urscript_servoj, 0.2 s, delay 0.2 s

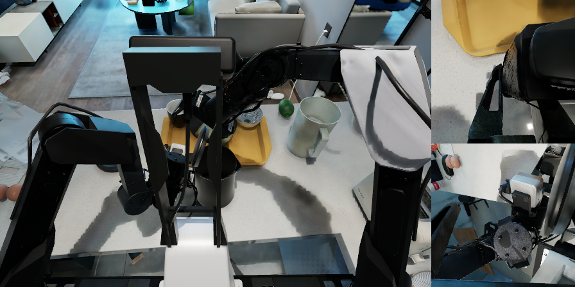R joints 50 106 -99 36 6 59, 312 21 312, 14 62 -77, -16 -76 -63, 101. L joints -52 124 -32 -66 45 -9, 332 74 111, 81 -8 -58, -17 -98 -11, 21. Camera -51 -24 708, 62 -1 -78, 0 -100 2
servoj([0.8692, 1.8548, -1.7227, 0.6300, 0.1132, 1.0249]) # right
rq_move(0) # right
servoj([-0.9053, 2.1703, -0.5643, -1.1560, 0.7896, -0.1527]) # left
rq_move(202) # left

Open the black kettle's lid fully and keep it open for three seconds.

servoj([-0.9060, 2.1715, -0.5691, -1.1417, 0.7860, -0.1485]) # left
rq_move(255) # left
